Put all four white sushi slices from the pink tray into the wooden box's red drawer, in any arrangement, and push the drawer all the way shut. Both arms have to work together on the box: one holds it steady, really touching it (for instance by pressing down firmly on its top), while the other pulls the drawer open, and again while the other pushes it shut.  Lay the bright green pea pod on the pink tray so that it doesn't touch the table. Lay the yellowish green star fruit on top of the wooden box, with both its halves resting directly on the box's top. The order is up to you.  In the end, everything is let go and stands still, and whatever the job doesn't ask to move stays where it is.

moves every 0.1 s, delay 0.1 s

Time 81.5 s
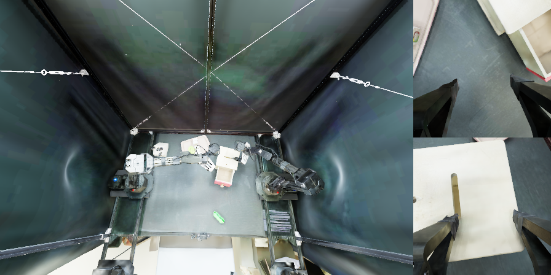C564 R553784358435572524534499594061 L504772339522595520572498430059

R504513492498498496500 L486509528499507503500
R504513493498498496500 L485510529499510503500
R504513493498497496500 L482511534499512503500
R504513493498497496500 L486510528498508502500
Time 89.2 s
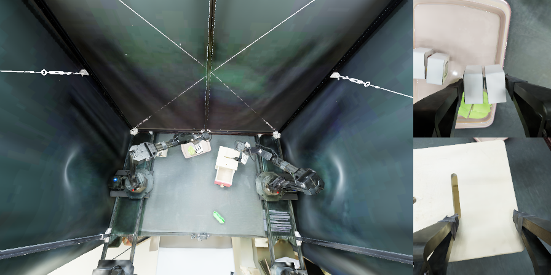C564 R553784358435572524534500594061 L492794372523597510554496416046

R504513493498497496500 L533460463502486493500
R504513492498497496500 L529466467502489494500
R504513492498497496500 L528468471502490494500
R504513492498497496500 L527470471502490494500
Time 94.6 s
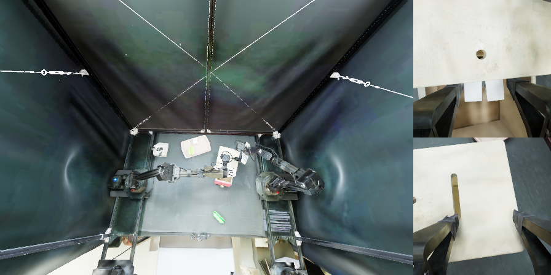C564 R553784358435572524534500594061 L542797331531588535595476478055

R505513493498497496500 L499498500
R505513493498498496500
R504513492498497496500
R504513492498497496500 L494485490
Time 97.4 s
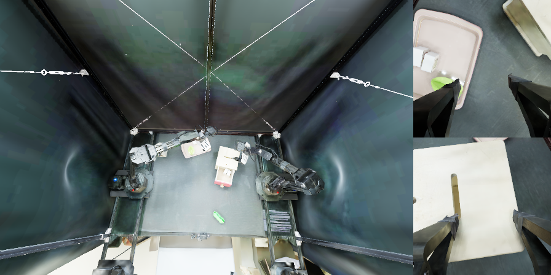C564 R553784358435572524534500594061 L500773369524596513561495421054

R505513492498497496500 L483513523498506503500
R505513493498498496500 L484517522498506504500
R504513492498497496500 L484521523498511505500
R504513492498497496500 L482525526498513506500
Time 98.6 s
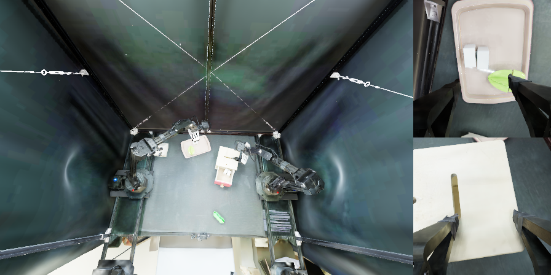C564 R553784358435572524534500594061 L484782390516598507533501406054

R505514491497497496500 L501520502
R505513492498497496500 L500521502
R504513492498497496500 L499522502497500501500
R504512493498497497500 L499522502497500502500
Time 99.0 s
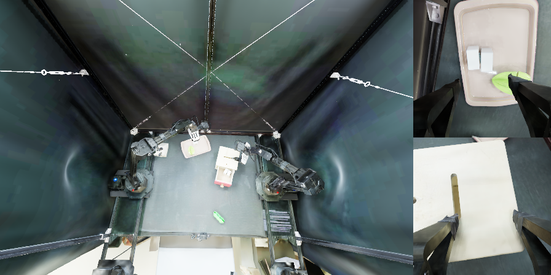C564 R553784358435572524534500594061 L483784392517598507532502405054

R504513492498497496500 L500519501
R504513492498497496500 L501517500
R505513492498498496500 L501514499
R505513492498498496500 L501513500
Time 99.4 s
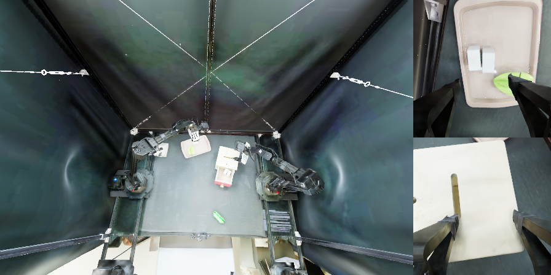C564 R553784358435572524534500594061 L483786392516599506532501405054

R504512492498497496500 L501512499
R505513492498498496500 L502512500
R505513492498497496500 L501509499
R505513492498498496500 L500506499
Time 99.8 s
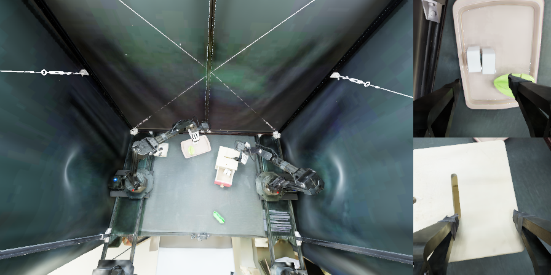C564 R553784358435572524534500594061 L483788392515599505532500405054

R505513492498498496500 L500503499
R504513492498497496500
R505513492498497496500
R505512492498498496500
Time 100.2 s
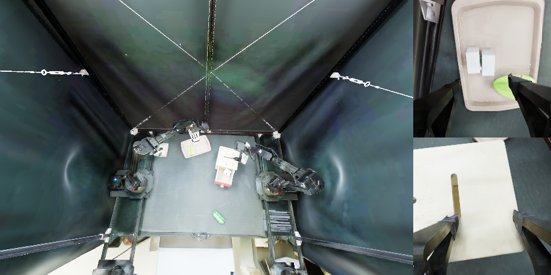C564 R553784358435572524534500594061 L483789392515599505532500405054

R505513493498498496500
R504513492498497496500
R505513492498497496500
R505513492498498496500
R504513493498497496500 L501513502501500500505
R504513492498497497500 L502524502500500499505
R504513492498497496500 L501523503
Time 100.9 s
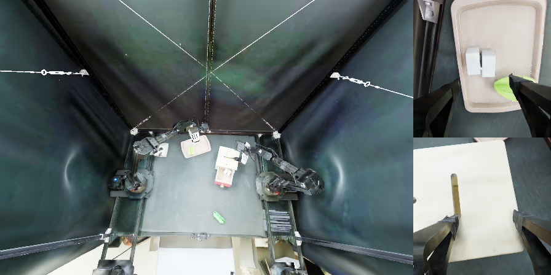C564 R553784358435572524534499594061 L483792392516599505532500405058

R505513492498498496500 L503520500500501500500
R505513492498497496500 L503519498
R505513492498498496500 L504516496
R504513492498498496500 L504514497
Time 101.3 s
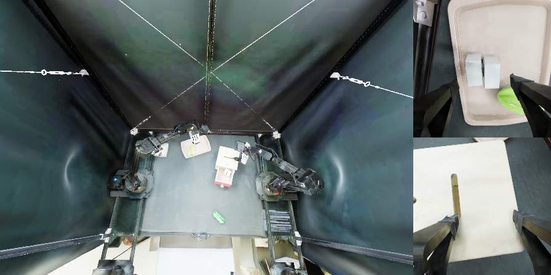C564 R553784358435572524534500594061 L484799393516599505532499405059

R504513492498497496500 L504512496
R505513492498497496500 L503512497
R505513492498498496500 L503510498
R505513492498497496500 L502508499
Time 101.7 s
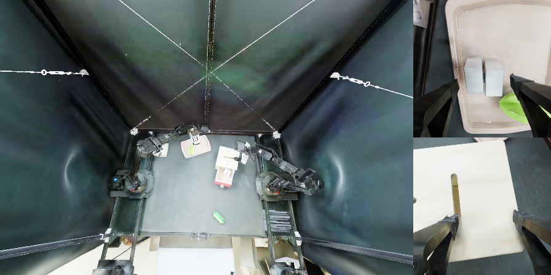C564 R553784358435572524534500594061 L484803393516599505532500405059

R504512493498498496500 L501508499
R505513492498497496500 L501508500
R505514492498497496500 L501507500
R504513492498497496500 L500504498
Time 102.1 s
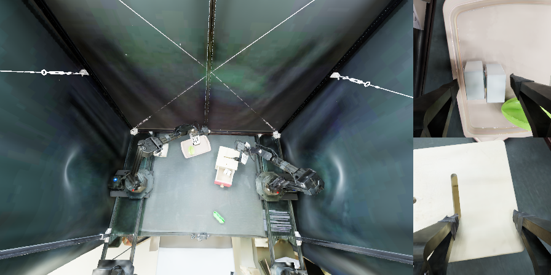C564 R553784358435572524534500594061 L484807393516599505531500405059

R505513492498497496500 L501502498
R504513492498497496500
R504513492498497496500
R504513492498498497500
R505513493498498496500
R504512492498497496500
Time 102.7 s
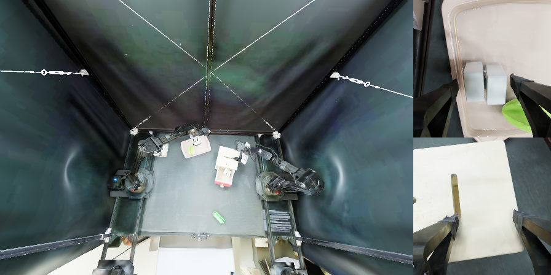C564 R553784358435572524534500594061 L484807393516599505531500405059

R505513492498497496500
R505513493498498496500
R505513493498498496500
R504513491498497496500
R505513492498497496500
R505513492498497496500 L500500500500499500494
R505513492498498496500 L500500500500499500494
R504513492498497496500 L500499500500500500488
R504513492498497496500 L500500500500499500488
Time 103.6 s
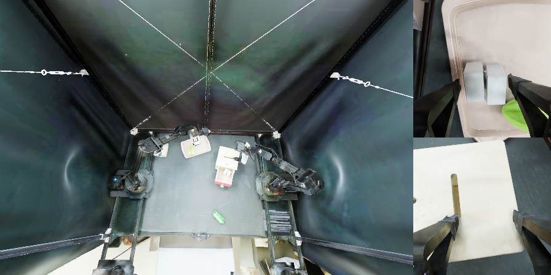C564 R553784358435572524534500594061 L484807393516599505531500405050

R505513493498498496500 L500500500500500500488
R505513492498498496500 L500500500500500500488
R505513492498497496500 L500500500500500500494
R505513492498497496500 L500500500500500500494
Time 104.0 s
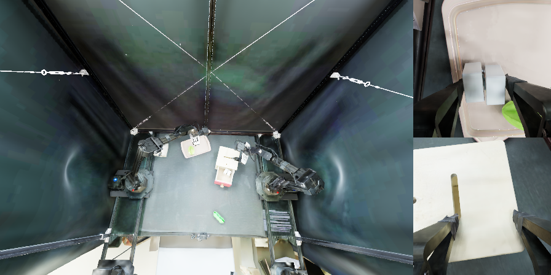C564 R553784358435572524534500594061 L484807393516599505531500405046

R505513493498498496500 L500483500500499500494
R504512493498497496500 L500466499501497500504
R504513492498497496500 L510452492503490497500
R505513492498497496500 L522441486507484493500
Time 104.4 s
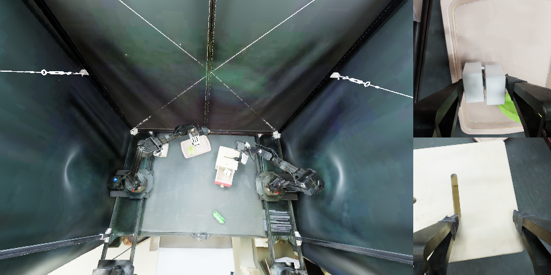C564 R553784358435572524534500594061 L483803392514599504536499407046

R505513492498498496500 L534443473508482491500
R505513493498498496500 L539447466508483491500
R505513492498497496500 L536456467506486491500
R504513492498497496500 L531463470505489492500
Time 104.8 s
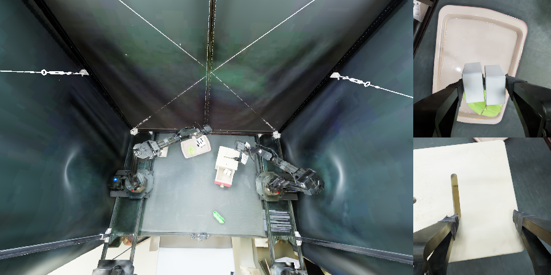C564 R553784358435572524534500594061 L493789382518597514557501418046

R505513492498497496500 L526468474505490493500
R505513493498498496500 L518474484504493495500
R505513492498497496500 L519475482503494495500
R504513492498497496500 L522474478503493494500
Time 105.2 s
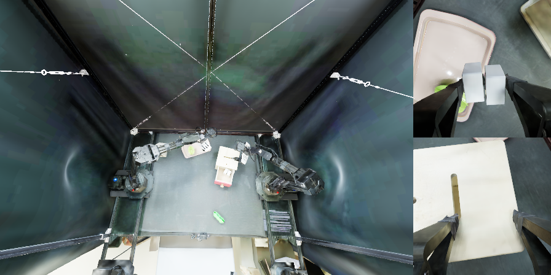C564 R553784358435572524534500594061 L501782372521596519567500426046

R505513492498497496500 L525473472503492494500
R504513492498497496500 L520477477503495495500
R504513492498497496500 L520478477502495495500
R504513492498497496500 L521480475501493495500
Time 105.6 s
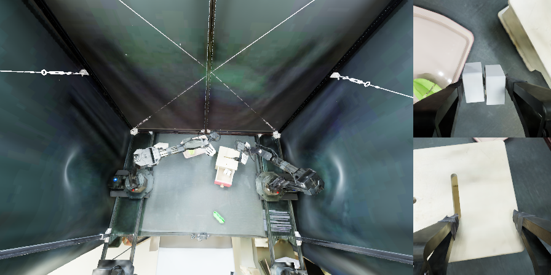C564 R553784358435572524534500594061 L507778363523595522573498432046

R505513492498498496500 L523481472500492495500
R505512492498497496500 L519487476501495496500
R505513492498497496500 L519489476500494496500
R504513492498497496500 L522490474499492496500
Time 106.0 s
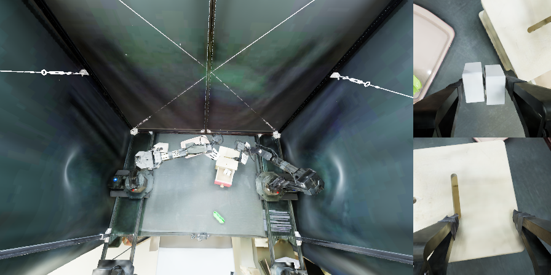C564 R553784358435572524534500594061 L514773352525594524580494440045

R505513492498497496500 L524490470498491495500
R505513493498498496500 L518492476499494497500
R505513492498498496500 L519494475498493497500
R505513492498497496500 L521495474497490496500
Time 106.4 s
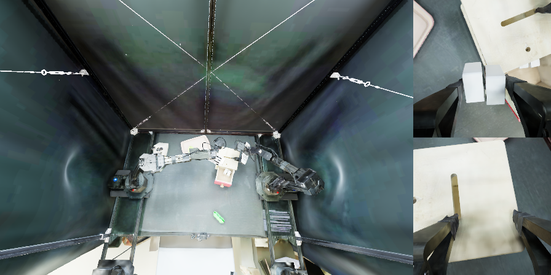C564 R553784358435572524534500594061 L520772343525594523585490448045

R505513492498497496500 L524495470496488495500
R505513492498497496500 L518495477498493496500
R504512492498497496500 L518498477498493496500
R504512493498498496500 L521501476496489496500
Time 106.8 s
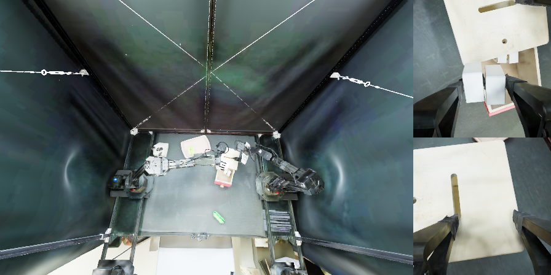C564 R553784358435572524534500594061 L526773334526594521590484460045

R504513492498497496500 L522502474496488496500
R505513492498497496500 L520511475496490496500
R505513493498498496500 L518519476496492496500
R504513492498497496500 L513516487498495497500
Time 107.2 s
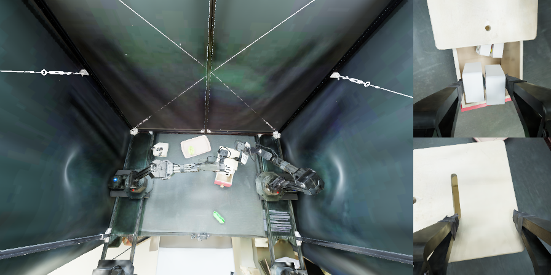C564 R553784358435572524534500594061 L533779324526595519595479477045

R504512492498497497500 L511517492500498497500
R505513492498497496500 L510521495
R504513492498498496500 L507519496
R505513492498498496500 L505519497
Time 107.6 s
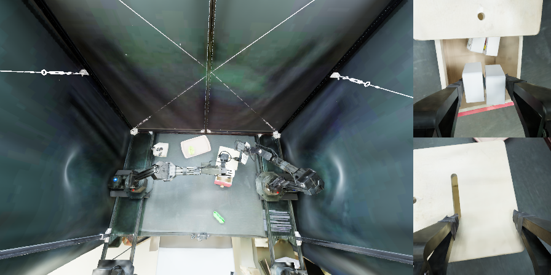C564 R553784358435572524534500594061 L536785322528594519595476479045

R505513493498498496500 L504517498
R505513492498497496500 L504517498
R505513493498498496500 L504511499
R505513493498498496500 L503509499
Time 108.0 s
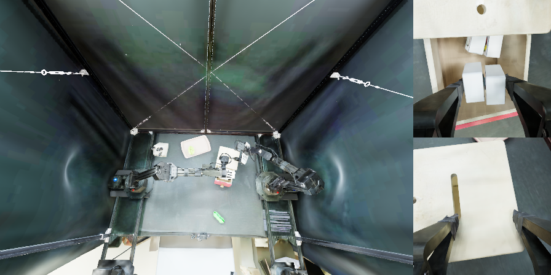C564 R553784358435572524534500594061 L538792321528594519595476479045

R504513492498497496500 L503508499
R505513492498497496500 L502506499
R505513492498498496500 L502506500
R504512493498498497500 L502507499
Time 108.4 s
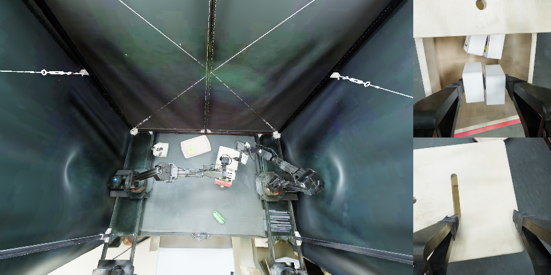C564 R553784358435572524534500594061 L538795320528594519595476479045

R505513492498497496500 L502507499
R505513492498497496500 L502505500
R505513492498497496500
R504513492498497496500
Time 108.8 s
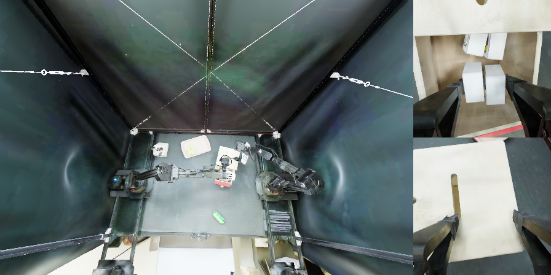C564 R553784358435572524534500594061 L539797320528594519595476479045

R504513492498497496500 L500498500
R505513491498497496500
R505513492498498496500 L501498501
R505513492498498496500 L501497500
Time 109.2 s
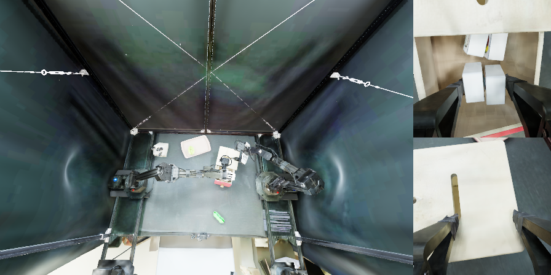C564 R553784358435572524534500594061 L539798320527594519595477479045

R505513492498497496500 L500498501
R505513492498497496500
R505513492498498496500 L501498499
R505513492498497496500
R505513492498497496500
R504513492498497496500
R505513492498497496500 L501498501
R504513492498497496500 L501498500
R504513492498497496500 L501498500
R504513493498498496500 L501498501
R504513493498498496500
R505513492498497496500 L501498501
R505513492498497496500 L501498501
R505513493498498496500
R504513492498497496500
R505513492498497496500
R505513493498498496500
R505513493498498496500 L500499500500500500514
R505513492498497496500 L500499501500500500509
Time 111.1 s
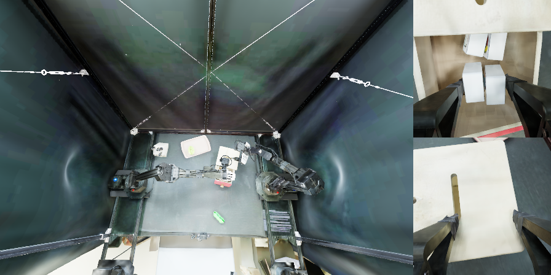C564 R553784358435572524534500594061 L539797320528594520595477478049

R505513492498497496500
R505513492498497496500
R504513492498497496500
R505513492498497496500
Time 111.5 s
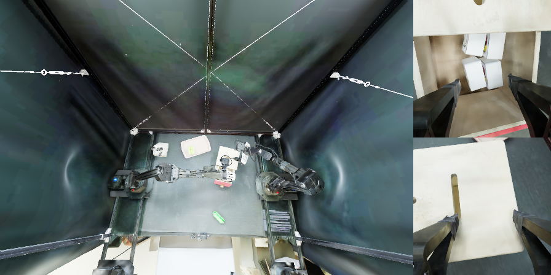C564 R553784358435572524534500594061 L539797320528594520595476478054

R504513493498497496500 L496484502
R504512492498497496500 L493467504
R505513491498497496500 L490453503504499500500
R505513492498497496500 L490448502507499499500
R504513492498497496500 L490461487513498498500
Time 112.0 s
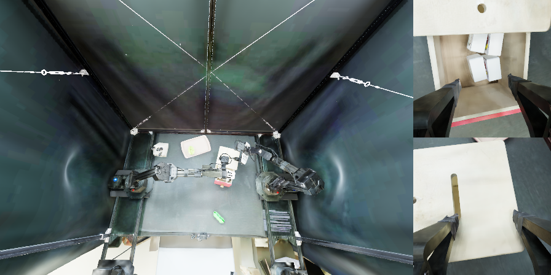C564 R553784358435572524534500594061 L536785322526594524595479479054

R505513492498497496500 L491475470517498498500
R504513492498497496500 L494488467514500499500
R505513492498497496500 L494505465509501501500
R505513492498497496500 L494516470506499501500
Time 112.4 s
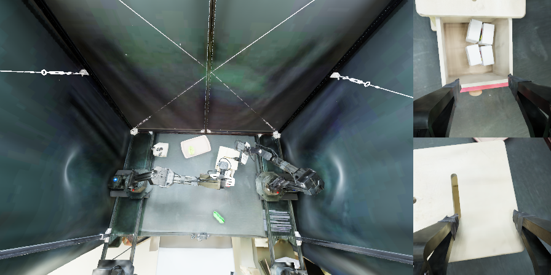C564 R553784358435572524534500594061 L534778311529588538595479477054

R504513492498497496500 L494522471506498501500
R504513492498497496500 L495520479505500502500
R504513492498497496500 L496532484501501503500
R505513492498497496500 L497543491497500503500
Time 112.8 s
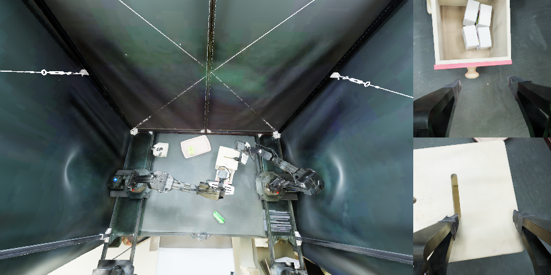C564 R553784358435572524534500594061 L533781303529586542595478478054

R505513493498498496500 L497547495495500503500
R504513493498498496500 L498547501497500503500
R505513491498497496500 L499547509499500503500
R504513492498497496500 L500539521501499503500
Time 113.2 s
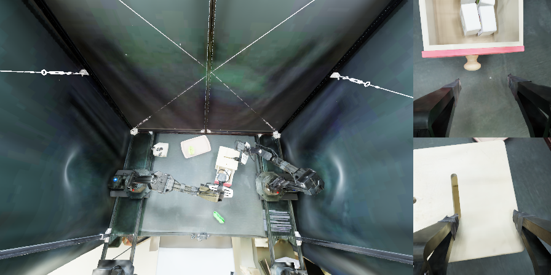C564 R553784358435572524534500594061 L534792300530588538595477478054

R505513492498498496500 L501529528502499502500
R505513493498498496500 L503520536505498502500
R505513492498497497500 L504516539507498502500
R505513492498497496500 L504513540508498501500
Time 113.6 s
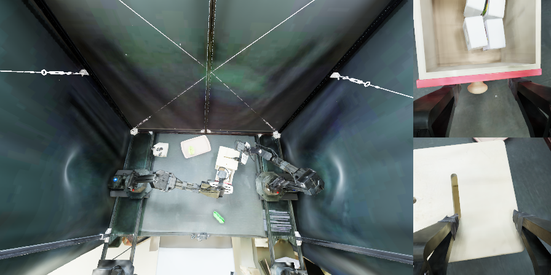C564 R553784358435572524534499594061 L535799309529586541595478478054

R504513492498498496500 L507509542508498500500
R505513492497498496500 L508508543508498500500
R505512493498497496500 L508508542508498500500
R505513492498497496500 L505507530506499500500
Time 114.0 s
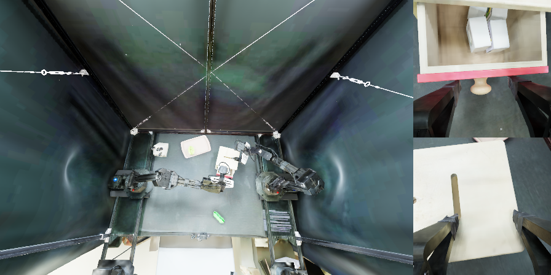C564 R553784358435572524534500594061 L538800320530582548595478479054

R504513492498497496500 L504506527505499500500
R504513492498497496500 L504506524505499500500
R505513492498497496500 L504507524505499500500
R504512493498497496500 L503507523504499501500
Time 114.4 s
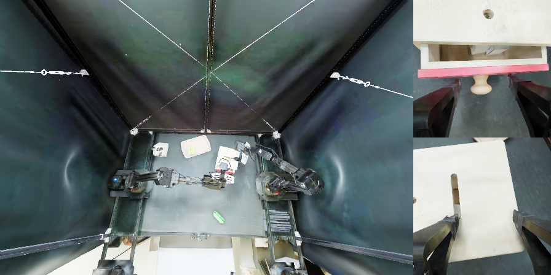C564 R553784358435572524534500594061 L540800327530579553595478478054

R505513492498498496500 L502508520504499501500
R505513492498498496500 L501507517503499501500
R504513492498497496500 L501506516503499501500
R505513492498497496500 L501506516503499501500
